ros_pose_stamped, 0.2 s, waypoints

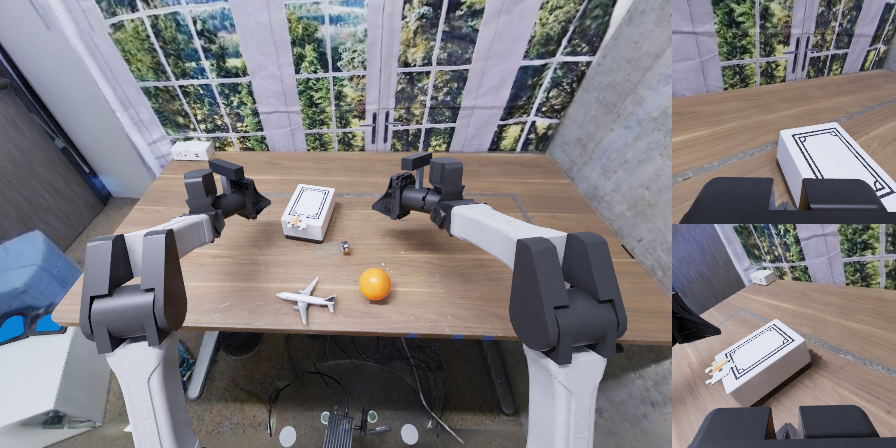R 567 -52 127, 59 75 -30, 70 -66 -27, 0. L 605 242 107, 80 -55 -24, -54 -83 12, 0. Camera 17 32 637, 69 2 -72, 2 -100 -1
right_pose: {position: {x: 0.5672, y: -0.0524, z: 0.1274}, orientation: {x: -0.768, y: -0.245, z: -0.489, w: 0.334}}
right_gripper: {position: 0.0000}
left_pose: {position: {x: 0.6048, y: 0.2419, z: 0.1069}, orientation: {x: 0.766, y: -0.187, z: 0.575, w: 0.218}}
left_gripper: {position: 0.0000}

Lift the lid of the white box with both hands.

right_pose: {position: {x: 0.6128, y: -0.0021, z: 0.0938}, orientation: {x: -0.681, y: -0.321, z: -0.548, w: 0.365}}
left_pose: {position: {x: 0.6384, y: 0.2239, z: 0.0773}, orientation: {x: 0.703, y: -0.258, z: 0.614, w: 0.251}}
left_gripper: {position: 0.0005}
